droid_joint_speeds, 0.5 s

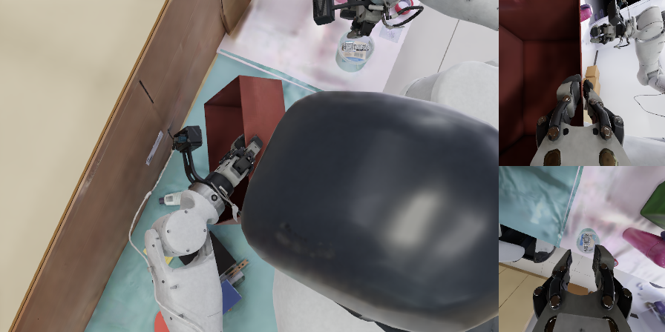R joints -151 -42 148 -117 -25 -34 68, 177 -502 207, 19 13 -97, 43 -90 -4, 40. L joints 61 -76 -38 -97 3 1 -56, 254 -159 276, -20 -92 -34, -40 -24 88, 3. Camera 162 71 1287, 8 -18 -98, -91 -41 0

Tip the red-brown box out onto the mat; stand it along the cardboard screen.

[0.00, 0.00, 0.00, 0.00, 0.00, 0.00, 0.00, 0.66, -0.24, -0.20, 0.36, 0.08, 0.59, -0.05, 0.02, 1.00]
